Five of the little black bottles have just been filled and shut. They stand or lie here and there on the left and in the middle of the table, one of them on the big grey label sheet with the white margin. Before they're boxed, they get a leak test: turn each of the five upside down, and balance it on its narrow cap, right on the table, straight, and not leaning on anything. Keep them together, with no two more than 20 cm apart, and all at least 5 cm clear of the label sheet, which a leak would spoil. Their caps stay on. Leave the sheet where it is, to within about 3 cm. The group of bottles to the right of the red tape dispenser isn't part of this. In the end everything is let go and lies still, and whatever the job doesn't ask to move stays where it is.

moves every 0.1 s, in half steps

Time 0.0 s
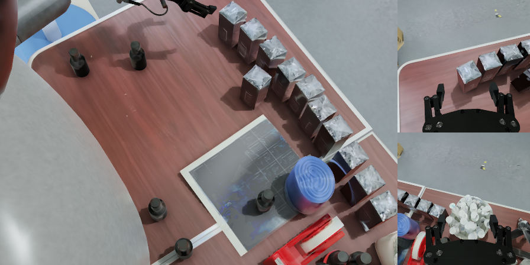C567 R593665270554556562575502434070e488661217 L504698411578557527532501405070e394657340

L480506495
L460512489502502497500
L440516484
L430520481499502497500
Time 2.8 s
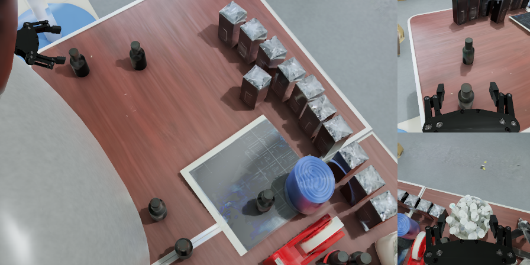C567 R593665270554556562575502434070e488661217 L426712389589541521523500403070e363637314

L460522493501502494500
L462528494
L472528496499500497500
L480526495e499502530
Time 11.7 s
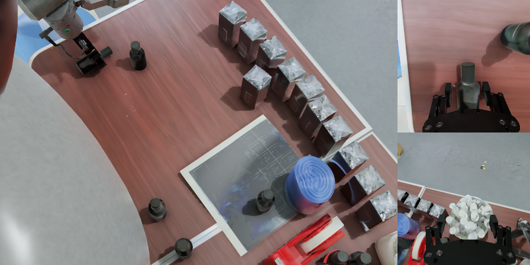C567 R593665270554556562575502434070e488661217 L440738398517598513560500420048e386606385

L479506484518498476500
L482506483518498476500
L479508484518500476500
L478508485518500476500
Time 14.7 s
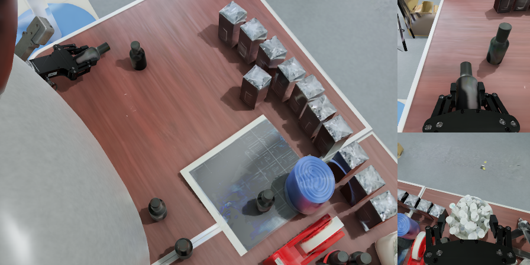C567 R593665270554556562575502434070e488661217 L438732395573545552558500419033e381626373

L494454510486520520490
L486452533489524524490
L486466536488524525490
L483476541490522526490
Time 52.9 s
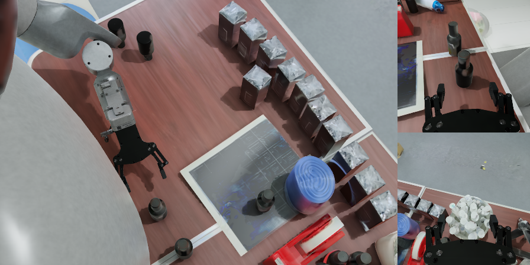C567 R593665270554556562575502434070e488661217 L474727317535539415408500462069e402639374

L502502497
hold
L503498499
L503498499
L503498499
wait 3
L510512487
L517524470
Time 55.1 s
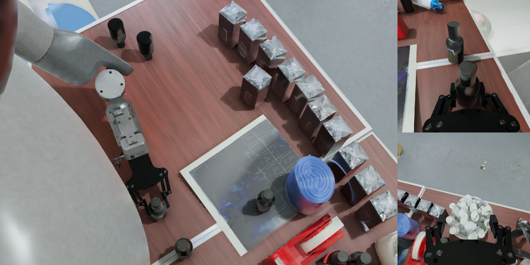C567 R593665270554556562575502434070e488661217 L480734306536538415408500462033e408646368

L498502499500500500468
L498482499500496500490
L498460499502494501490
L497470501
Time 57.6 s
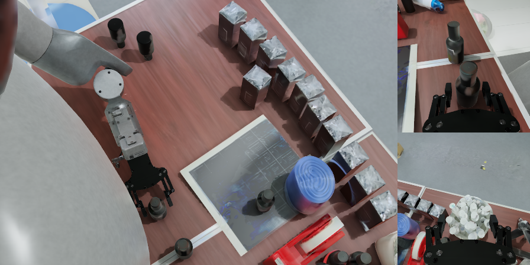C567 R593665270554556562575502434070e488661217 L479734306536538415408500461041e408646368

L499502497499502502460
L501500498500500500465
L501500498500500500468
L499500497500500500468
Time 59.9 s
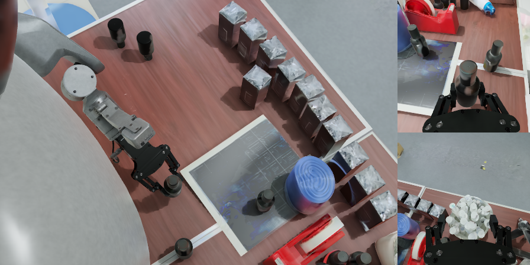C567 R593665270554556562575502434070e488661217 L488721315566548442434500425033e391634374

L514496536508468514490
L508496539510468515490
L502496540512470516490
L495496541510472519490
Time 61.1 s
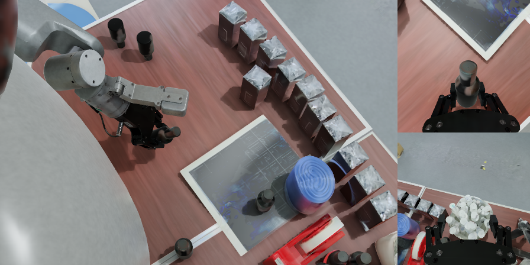C567 R593665270554556562575502434070e488661217 L480722342544590494485500401033e386629375

L481502533504486530490
L479504529503488532490
L475508527504488533490
L474512517504490533490
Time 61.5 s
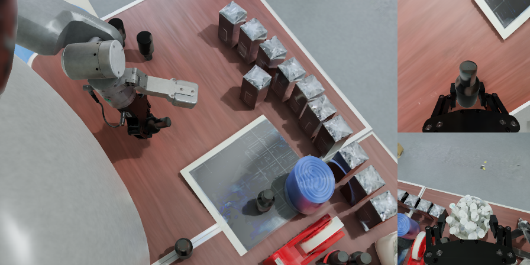C567 R593665270554556562575502434070e488661217 L474724347523597499494500400033e389633374

L470516508502492533490
L469518501499492534490
L469522498499492534490e562508520
L471522502502496536490
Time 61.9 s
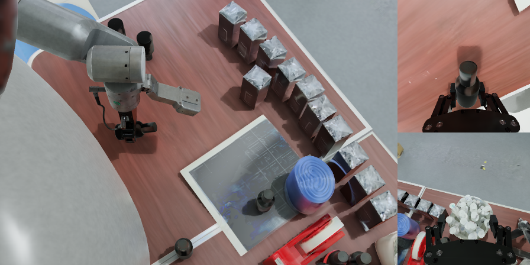C567 R593665270554556562575502434070e488661217 L464729347492600499501499400033e399639373

L474522508505498535490
L480526502501498535490
L480530502501498535490
L496528507502500524490
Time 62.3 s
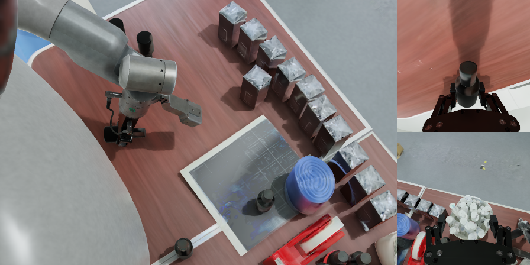C567 R593665270554556562575502434070e488661217 L458734347467594499503500400033e413640375

L504526505501500514490e561496507
L507518504500500507490e541490509
L506512506
L504506505503500499517
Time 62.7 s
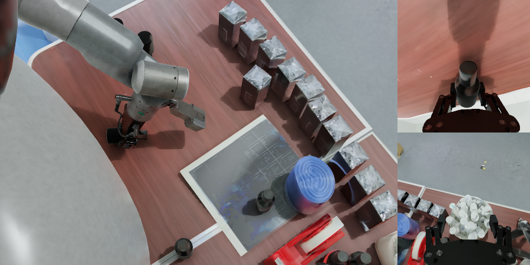C567 R593665270554556562575502434070e488661217 L459738348462593499503500400033e421639376

L500502500500500500517
L498500499500502500514e521480516
Le525474521
L503500511504502489500
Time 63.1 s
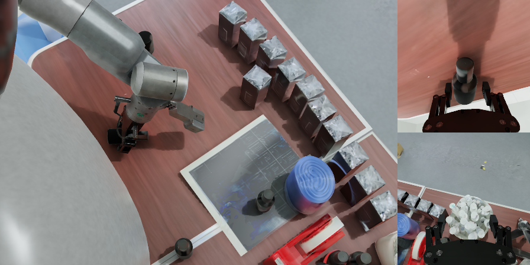C567 R593665270554556562575502434070e488661217 L459738348464593500502500400048e422636378

L503502506503500479500
L491502495497498473500e451468525
L491500495498500467500e445458528
L490498501501502466500
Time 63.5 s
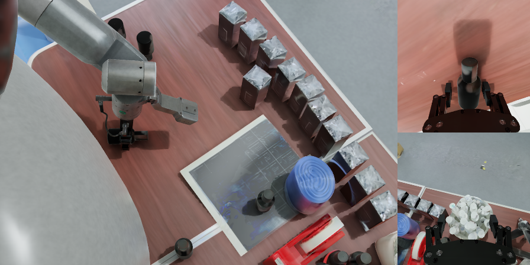C567 R593665270554556562575502434070e488661217 L460738349486599501503502400048e411632381

L488500493498500467500
L487502490497500466500
L485502489497502466500
L484502491498502467500
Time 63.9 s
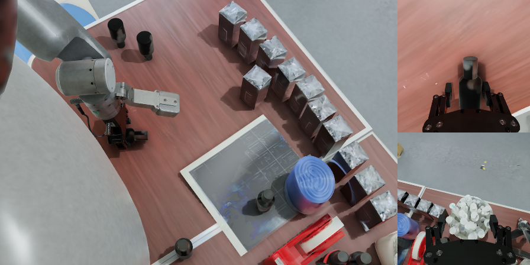C567 R593665270554556562575502434070e488661217 L460738349514599503503502400048e399625383

L485504489497502468500
L485504487496502467500
L485504487497502466500
L483504486496502467500
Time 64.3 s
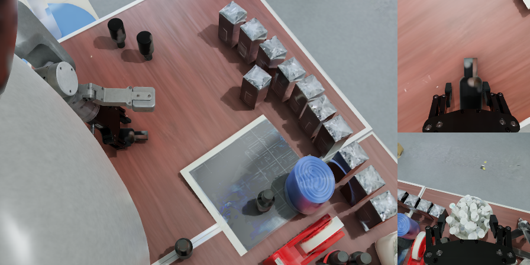C567 R593665270554556562575502434070e488661217 L461737349537593504504502400048e392621383

L485504487496504467500
L486504488498504467500
L485506487498504467500
L486506485496504467500
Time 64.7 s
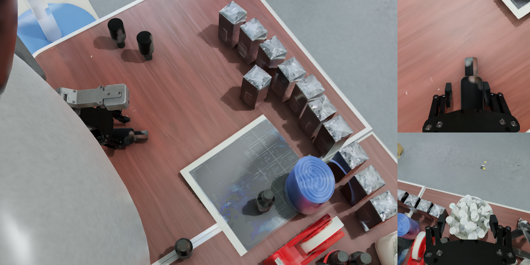C567 R593665270554556562575502434070e488661217 L460737350563578505505502400048e388621380

L487506483496504467500
L489506482497506466500
L490506481498506467500
L492506482498506467500
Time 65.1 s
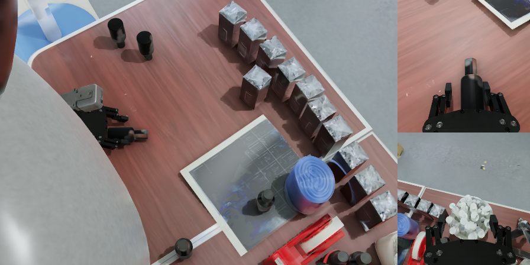C567 R593665270554556562575502434070e488661217 L460737350579561506505502400048e387627377

L493504480498506464500e498552460
L493506480498506471500e495546460
L493506480499506478500
L498500483498506487460
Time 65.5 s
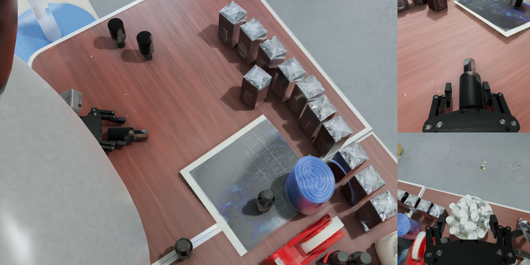C567 R593665270554556562575502434070e488661217 L459737350590542506506502400048e387636369

L501500482498506496460
L504496484497508498465
L504496484497508498468
L503496486497508498468
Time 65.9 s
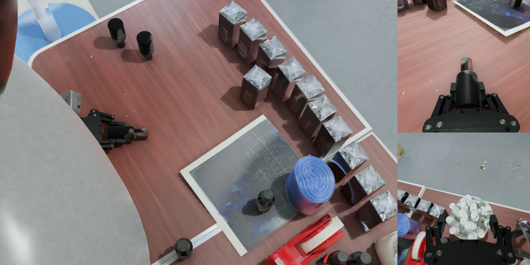C567 R593665270554556562575502434070e488661217 L458738349591542505505501400033e387636369

L503496486497506498468
L502478492498508499490
L501458494500510500490
L501470498
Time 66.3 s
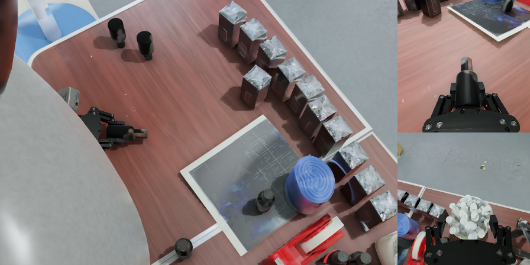C567 R593665270554556562575502434070e488661217 L459733348591542501501501400033e386633371

L501490498
L500498496
L500498496
L500498496
L501498494
L500498496
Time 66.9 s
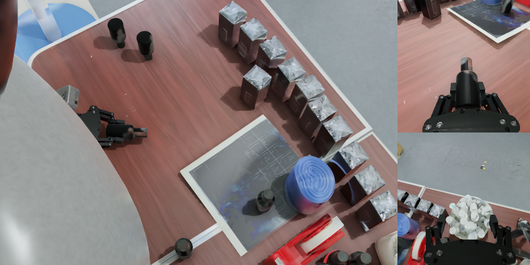C567 R593665270554556562575502434070e488661217 L459732348591542500500501400033e386631373

hold
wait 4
L507480508500516504490
L513462517500530507490
L523464545504532509490
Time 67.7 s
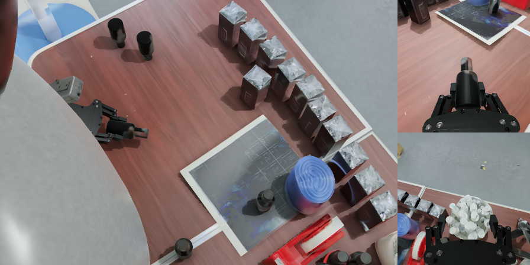C567 R593665270554556562575502434070e488661217 L460728348588545486484499401033e386625377

L529474549505534512490
L535480555507532516490
L535482555511530518490
L539482557512526519490
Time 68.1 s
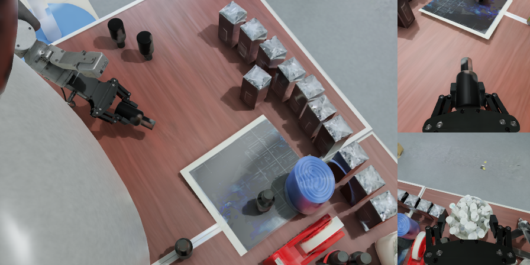C567 R593665270554556562575502434070e488661217 L465726356574558467460499408033e387614383

L541484558513524521490
L543484554515522522490
L544486555518520522490
L544486553519518523490
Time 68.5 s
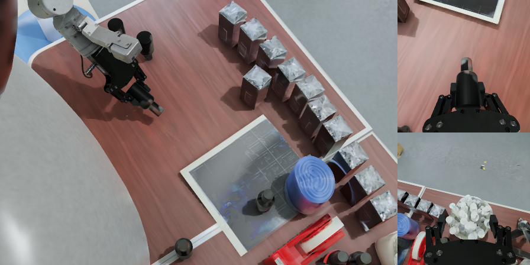C567 R593665270554556562575502434070e488661217 L470725366555575463445499416033e390610386

L544488553521516524490
L547488547521516524490
L547488547521514524490
L546488545523512525490
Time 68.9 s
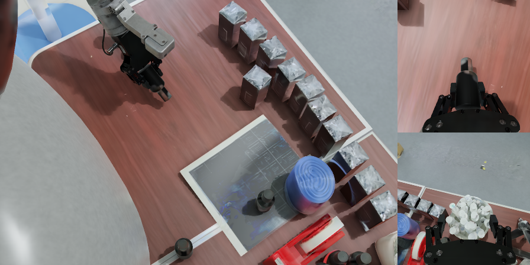C567 R593665270554556562575502434070e488661217 L476724376533590471436499423033e396611388

L545490546524510523490
L542492540524510523490e548526505
L536494537526508524490e554526503
L532498525526506524490
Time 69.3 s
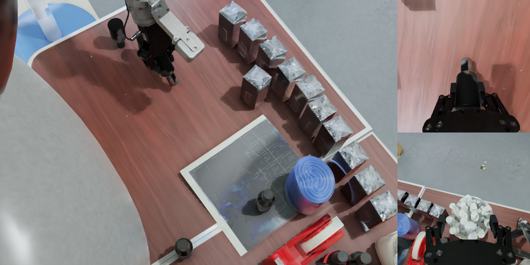C567 R593665270554556562575502434070e488661217 L481724384515598485431500427033e405615389

L527500522526508524490
L524500518526506524490
L521500516527504525490
L519502511526506527490
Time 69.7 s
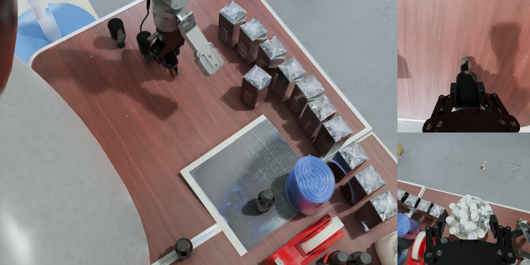C567 R593665270554556562575502434070e488661217 L484724389493599507428500431033e421618389

L517504510527504525490
L514506508527504525490
L508510502527504525490
L507512500521502516490
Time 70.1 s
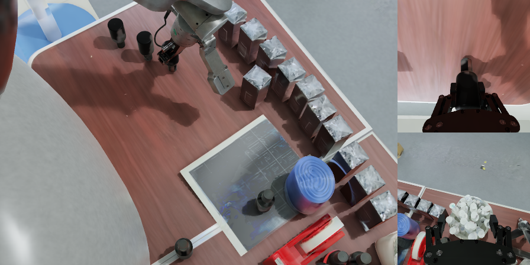C567 R593665270554556562575502434070e488661217 L485726391476594525427500432033e436619386

L506512497512502511490
L502512501506500506490
L504512500
L499510502
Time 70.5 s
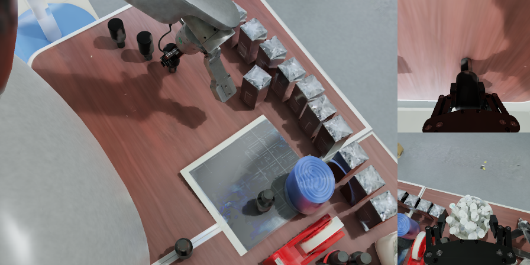C567 R593665270554556562575502434070e488661217 L485728391472591530426500433033e442621384

L501504498
hold
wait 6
L501498498500500500517
L501496498500500500517
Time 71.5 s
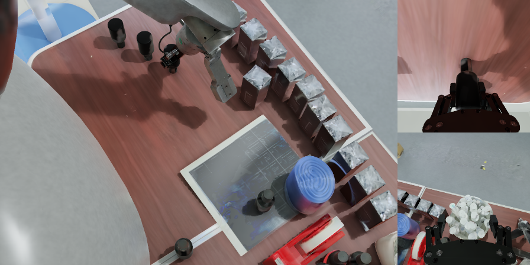C567 R593665270554556562575502434070e488661217 L486729391472591530426500432040e442621384

L500496500500500500514
hold
hold
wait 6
L502478497
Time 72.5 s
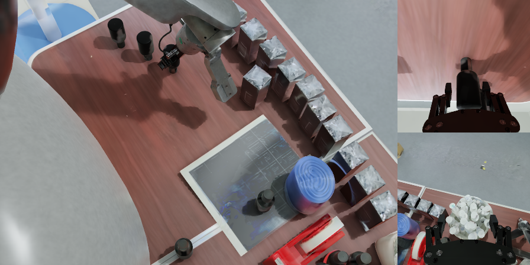C567 R593665270554556562575502434070e488661217 L486728391472591530426500432048e442621384

L506456494
L520434481496500495500
L527422465493498492500
L532454449489496487500
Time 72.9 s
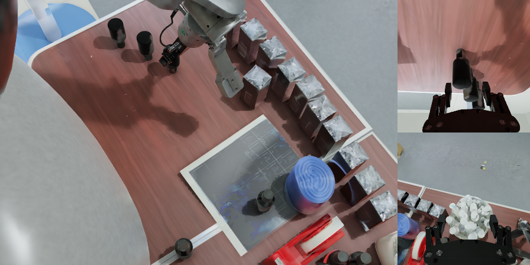C567 R593665270554556562575502434070e488661217 L489715385475593526428500431048e441614387

L535492439487496483500
L527510433486496485500e493518496
L516508452489498491500e499508497
L521506455490498490500
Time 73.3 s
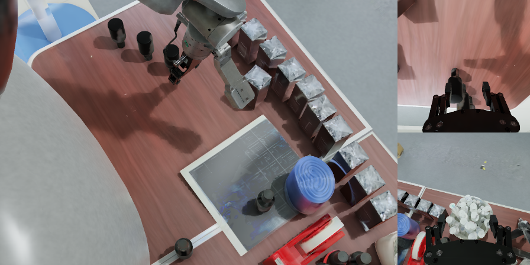C567 R593665270554556562575502434070e488661217 L493716375482597518429500429048e439616387

L528508440487496486500
L526512430485496487500
L517508450489498491500
L517508450490498490522
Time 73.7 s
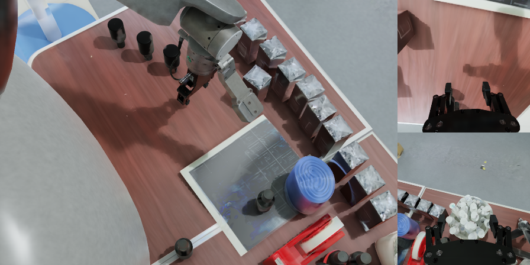C567 R593665270554556562575502434070e488661217 L499717362492599508431500428052e437622385

L528508440487496486522
L527510428486496485514
L519506451490498490500
L517508450490498490500
